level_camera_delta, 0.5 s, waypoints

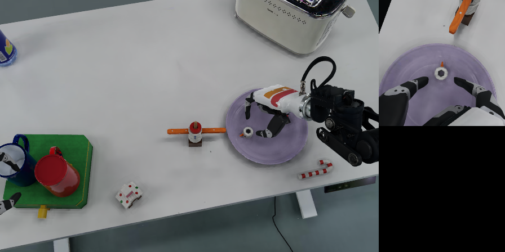R 150 895 362, -41 87 -27, -48 5 88, 39, tips -8 101 205, -9 163 210, -16 119 145, -37 124 145, -55 128 144. L -337 764 188, 62 78 6, 1 -8 100, 44, tips -16 112 185, -12 183 187, 1 134 131, 21 141 129, 39 150 128. Camera 948, 0 93 37, 100 0 0

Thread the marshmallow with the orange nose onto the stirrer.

R500508498500500500507t500500500i500500500m500500500 L500500500500500500506t500501500i500499500
